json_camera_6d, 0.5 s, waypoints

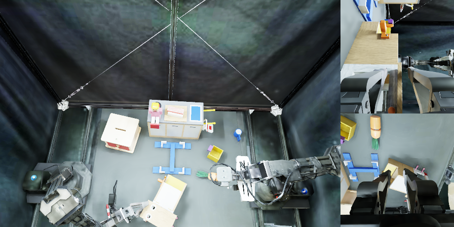R 234 264 937, -27 42 86, -1 90 -44, 19. L -100 394 1080, 85 -46 26, 3 -45 -89, 31. Camera 1245, 2 -44 -90
{"right": {"position": [0.234, 0.264, 0.937], "rotation": [0.963, 0.132, 0.236, -0.014, 0.896, -0.444], "gripper": 0.019}, "left": {"position": [-0.100, 0.394, 1.080], "rotation": [-0.530, -0.765, 0.367, 0.033, -0.451, -0.892], "gripper": 0.031}}

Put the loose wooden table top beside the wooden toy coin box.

{"right": {"position": [0.234, 0.264, 0.937], "rotation": [0.963, 0.133, 0.235, -0.015, 0.896, -0.444], "gripper": 0.019}, "left": {"position": [-0.101, 0.390, 1.078], "rotation": [-0.533, -0.764, 0.363, 0.026, -0.444, -0.896], "gripper": 0.000}}
